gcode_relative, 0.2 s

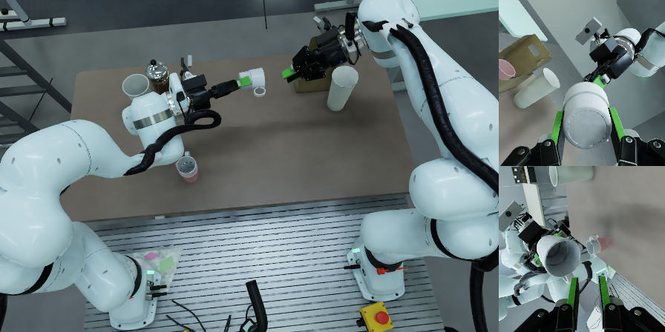R 456 -150 298, -8 86 -50, 1 -50 -86, 26. L 449 -24 298, 27 -96 2, -53 -13 84, 50. Camera -171 10 1131, 40 -2 -92, -10 -99 -2

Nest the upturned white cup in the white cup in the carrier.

T1 G91 G1 X-6.3 Y2.2 Z5.0 A7.4 B2.4 C-2.8 S26.4
T2 G91 G1 X-1.1 Y-6.5 Z4.9 A-7.2 B-2.9 C-1.5 S9.7
